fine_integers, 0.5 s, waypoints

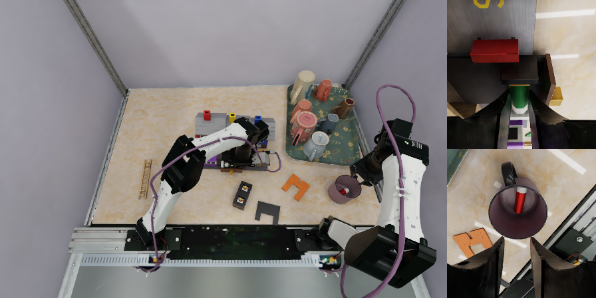R 173 -406 161, 17 -29 -94, -87 -50 0, 28. L 291 13 26, -2 5 -100, -100 4 2, 18. Camera -110 21 863, 50 3 -87, 0 -100 -3
17324,-40614,16103,25460,-14676,4419,2825,29139,1305,2592,-21613,22565,757,1776

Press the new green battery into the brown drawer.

17337,-40620,16115,25447,-14696,4429,2793,28685,1901,1409,-21532,22494,1381,3288
